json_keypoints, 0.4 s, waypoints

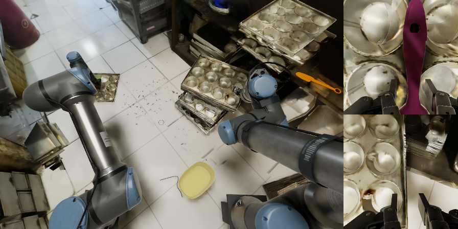R 517 -338 333, 44 -23 -87, -47 -88 0, 29. L 780 608 22, 0 0 -100, -1 100 0, 40. Camera 76 1 1007, 44 2 -90, 3 -100 -1
{"right": {"points": [463.7, -310.7, 436.7, 528.2, -316.5, 332.7, 505.0, -360.2, 332.5]}, "left": {"points": [780.3, 608.2, 142.4, 779.5, 637.8, 22.3, 780.0, 577.9, 22.5]}}

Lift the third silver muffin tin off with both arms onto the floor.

{"right": {"points": [463.5, -310.8, 436.6, 528.2, -316.3, 332.6, 504.8, -360.4, 332.4]}, "left": {"points": [780.7, 605.3, 192.3, 779.9, 635.0, 72.2, 780.3, 575.0, 72.4]}}
